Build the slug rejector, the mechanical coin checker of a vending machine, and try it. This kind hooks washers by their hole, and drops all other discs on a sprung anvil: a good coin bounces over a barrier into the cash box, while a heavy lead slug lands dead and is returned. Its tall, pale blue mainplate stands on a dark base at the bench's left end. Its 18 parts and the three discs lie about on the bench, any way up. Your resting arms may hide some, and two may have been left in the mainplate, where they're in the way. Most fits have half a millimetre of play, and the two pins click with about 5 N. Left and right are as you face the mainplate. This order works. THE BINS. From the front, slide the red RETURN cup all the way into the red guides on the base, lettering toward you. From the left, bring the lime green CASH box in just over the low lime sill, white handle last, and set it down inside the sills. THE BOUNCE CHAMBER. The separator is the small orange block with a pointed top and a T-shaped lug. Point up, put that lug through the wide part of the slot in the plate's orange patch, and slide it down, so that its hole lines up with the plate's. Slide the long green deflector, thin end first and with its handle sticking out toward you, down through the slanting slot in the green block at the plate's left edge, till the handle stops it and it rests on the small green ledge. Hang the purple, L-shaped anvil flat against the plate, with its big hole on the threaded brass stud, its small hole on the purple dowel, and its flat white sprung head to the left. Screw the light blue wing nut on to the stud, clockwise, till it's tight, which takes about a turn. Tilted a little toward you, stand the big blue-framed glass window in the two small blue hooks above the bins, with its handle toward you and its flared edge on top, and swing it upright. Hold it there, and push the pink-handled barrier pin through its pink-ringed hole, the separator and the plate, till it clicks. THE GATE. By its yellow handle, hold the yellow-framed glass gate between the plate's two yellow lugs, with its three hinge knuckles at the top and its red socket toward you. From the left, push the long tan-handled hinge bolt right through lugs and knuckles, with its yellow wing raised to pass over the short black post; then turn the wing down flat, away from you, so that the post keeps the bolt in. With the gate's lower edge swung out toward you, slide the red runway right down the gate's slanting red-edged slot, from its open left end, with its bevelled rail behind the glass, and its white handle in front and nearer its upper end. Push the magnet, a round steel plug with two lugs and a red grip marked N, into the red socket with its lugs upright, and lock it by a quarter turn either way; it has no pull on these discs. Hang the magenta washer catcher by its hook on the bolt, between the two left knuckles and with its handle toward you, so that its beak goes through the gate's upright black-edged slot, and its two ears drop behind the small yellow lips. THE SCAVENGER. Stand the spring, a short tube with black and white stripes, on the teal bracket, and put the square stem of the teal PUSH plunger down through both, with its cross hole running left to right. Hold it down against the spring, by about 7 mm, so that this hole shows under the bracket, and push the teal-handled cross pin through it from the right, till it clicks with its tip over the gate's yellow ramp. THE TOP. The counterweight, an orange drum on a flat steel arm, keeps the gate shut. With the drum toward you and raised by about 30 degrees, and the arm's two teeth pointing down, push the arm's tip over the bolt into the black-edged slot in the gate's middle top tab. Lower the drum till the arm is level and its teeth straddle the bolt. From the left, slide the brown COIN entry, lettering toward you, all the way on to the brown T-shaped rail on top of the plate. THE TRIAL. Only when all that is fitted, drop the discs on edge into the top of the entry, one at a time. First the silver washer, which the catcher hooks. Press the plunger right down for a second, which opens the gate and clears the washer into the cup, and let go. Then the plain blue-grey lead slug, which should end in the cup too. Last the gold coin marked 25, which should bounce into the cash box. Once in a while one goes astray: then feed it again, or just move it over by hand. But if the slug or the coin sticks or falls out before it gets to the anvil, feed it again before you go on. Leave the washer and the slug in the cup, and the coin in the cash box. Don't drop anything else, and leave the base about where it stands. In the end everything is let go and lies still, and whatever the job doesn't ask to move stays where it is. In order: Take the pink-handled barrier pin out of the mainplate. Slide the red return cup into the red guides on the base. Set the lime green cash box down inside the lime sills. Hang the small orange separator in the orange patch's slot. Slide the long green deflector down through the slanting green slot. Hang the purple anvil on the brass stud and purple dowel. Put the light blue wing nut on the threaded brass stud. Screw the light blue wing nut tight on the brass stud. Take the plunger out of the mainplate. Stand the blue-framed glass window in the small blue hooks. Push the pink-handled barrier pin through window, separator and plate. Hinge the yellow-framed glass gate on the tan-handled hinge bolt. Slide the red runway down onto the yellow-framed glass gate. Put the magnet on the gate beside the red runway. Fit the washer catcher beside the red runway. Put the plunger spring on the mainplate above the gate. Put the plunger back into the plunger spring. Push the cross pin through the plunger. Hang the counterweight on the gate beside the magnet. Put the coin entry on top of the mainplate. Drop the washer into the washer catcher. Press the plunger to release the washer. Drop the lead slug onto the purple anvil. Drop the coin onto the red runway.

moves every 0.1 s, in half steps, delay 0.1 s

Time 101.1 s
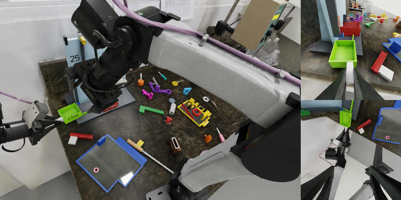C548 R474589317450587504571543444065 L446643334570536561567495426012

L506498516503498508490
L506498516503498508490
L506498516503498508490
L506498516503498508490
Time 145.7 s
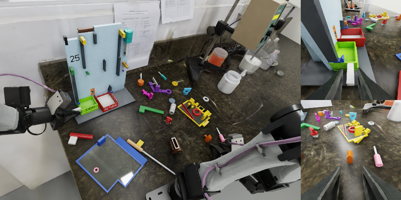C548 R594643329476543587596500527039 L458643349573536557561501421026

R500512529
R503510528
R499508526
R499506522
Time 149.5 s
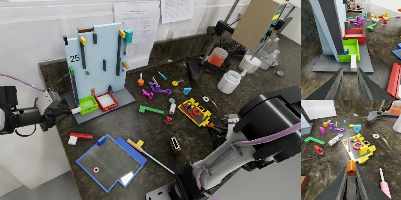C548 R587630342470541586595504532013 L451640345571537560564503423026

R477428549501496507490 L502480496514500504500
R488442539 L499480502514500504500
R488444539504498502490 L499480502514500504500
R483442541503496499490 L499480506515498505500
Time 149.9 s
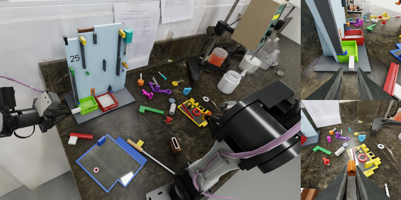C548 R581621348464540585593507536013 L451638344570535562564507423026

R473432549506492496490 L500478504515496505500
R485442542505496494490 L499482506514496504500
R483448541505498494490 L498478508514496507500
R476450542505498494490 L500476509516494508500
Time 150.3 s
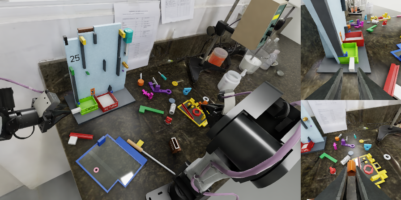C548 R574613353458537583590508542013 L451636344569533564565512425026

R465444547507496490490 L501472507518494508500
R479452541507500490490 L500476509514494507500
R477458540509502491490 L502474510519494507500
R470462541509502491490 L503470508521492508500
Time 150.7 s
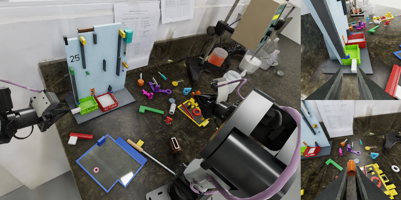C548 R565607358452535580587507549013 L450633344566531568566518428026

R452458541512498488490 L506466505523492508500
R469466534511502490490 L505466509521494508500
R468474531511504490490 L504462511524492509500
R461480532512504493490 L506462507524492511500
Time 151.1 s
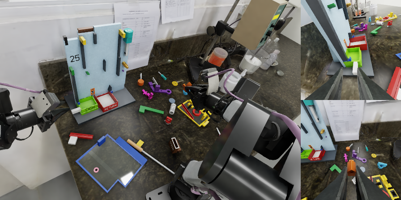C548 R555603362447533578584505555014 L451630344563527573568526432026

R441480532513500491490 L510462502525490512500
R464476530515504492490 L508464506523492508500
R466478530518508491490 L506470505519494507500
R458482529519508493490 L508478502515494505500
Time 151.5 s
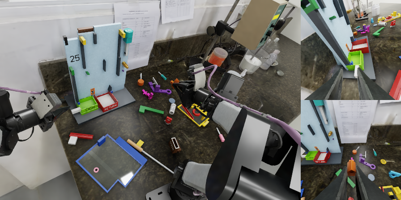C548 R543603364442532575580504560014 L452627343559524577569534436026

R437486526519502493490 L511482494513496506500
R461478526520506494490 L512484497511498505500
R467478529522508495490 L507484503509498504500
R459484527521508497490 L504486506507498503500
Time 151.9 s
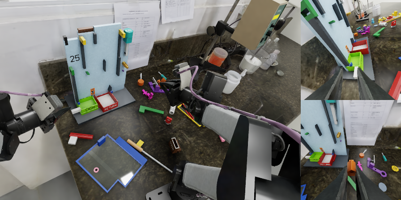C548 R531604364438530572576502565014 L453625341558523578569537438026

R439490522521504497490 L504490506505498503500
R462488524519508498490 L505490504505498503500
R466486526521510499490 L505492504
R459488525522510499490 L505494503
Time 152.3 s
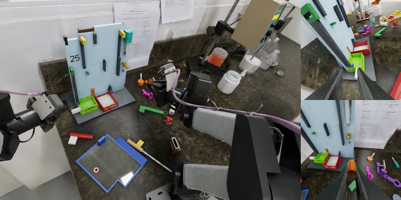C548 R520607363434529570573501569014 L453625342558522579569539439026

R442496519522506501490 L501496503
R441498517521506503490
R444494520522510504490
R448486522524510505490
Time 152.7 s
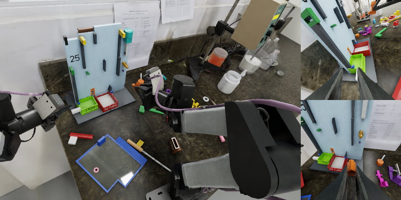C548 R507614361429529565568501574014 L453624342557521579569540440026

R448488522523510507490
R448488522525510507490
R449490520523510508490
R449492516523510508490
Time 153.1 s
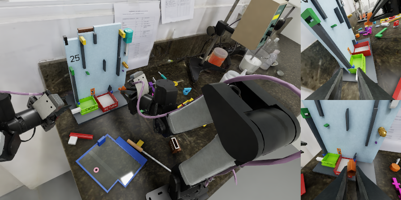C548 R495620358426529561564500577014 L453624342557521579569540440026

R447494515522510510490
R443496513520508509490
R443500518518508508490
R446494526520508509490
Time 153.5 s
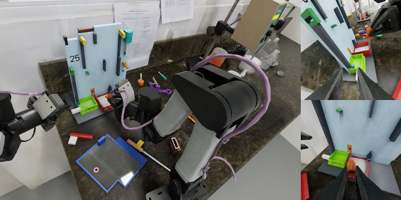C548 R483629354423531557559500580014 L453624342557521579569540440026

R452490533519508511490
R473478534519510511490
R481476540517512510490
R483476545515512509490
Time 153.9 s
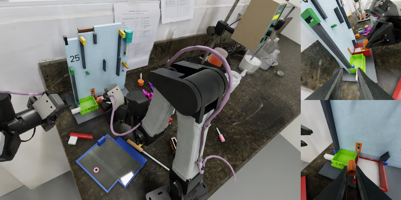C548 R478632354422530556558500581014 L453624342557521579569540440026

R479484545514510507490
R483488541513510506490
R488486534513510506490
R491484533513510506490
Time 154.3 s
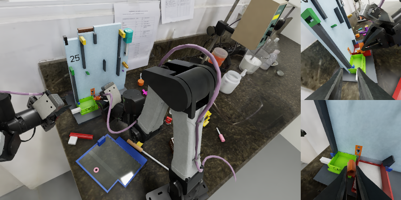C548 R475634357422530555558500581014 L453624342557521579569540440026

R492482536513510506490
R491482538513510506490
R491484538513510506490
R494486537513510506490
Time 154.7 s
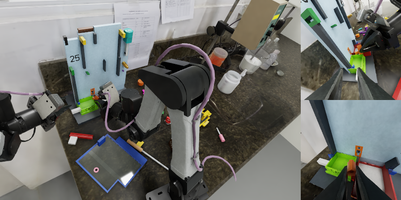C548 R473635359422530555558499582014 L453624342557521579569540440026

R498484532513510506490
R500478529513510506490
R503480526511510505490
R503480526511510505490
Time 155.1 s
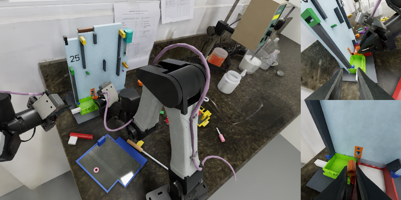C548 R472636360422529556558499582014 L453624342557521579569540440026

R503480526511510505490
R503480526511510505490
R502480523511510505490
R504482520509508504490
R506486516507508503490
R505488513505508503490
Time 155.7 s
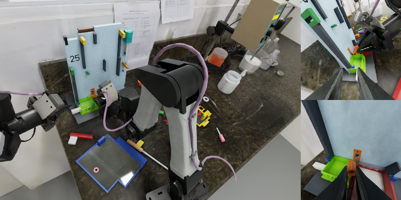C548 R472634361423526558559498580014 L453624342557521579569540440026

R503494508
hold
R498506495
R497506492
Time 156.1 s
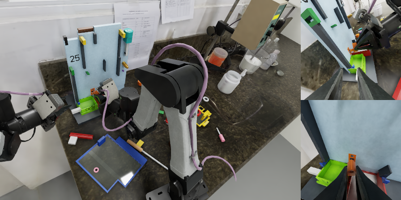C548 R473633363425524561562496578014 L453624342557521579569540440026

R498506495
R498506495
R498506495
R498506495
R500506496
R502506496
R501504498
R501504498
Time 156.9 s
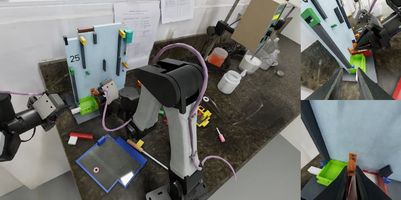C548 R472633363424524561562497578014 L453624342557521579569540440026

hold
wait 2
R498498504
R497498507
R496498509
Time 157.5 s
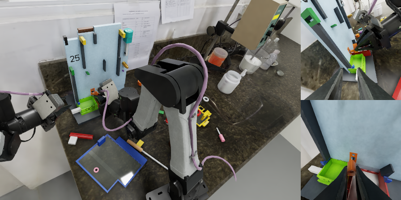C548 R472634363424526560562497579014 L453624342557521579569540440026

R493494510
R496494509
R497496507
R497496505
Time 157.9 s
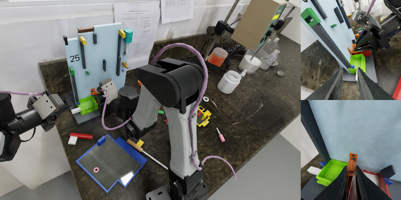C548 R472634363424526560561497579014 L453624342557521579569540440026

R497496505
R499496506
R497496505
R500496504
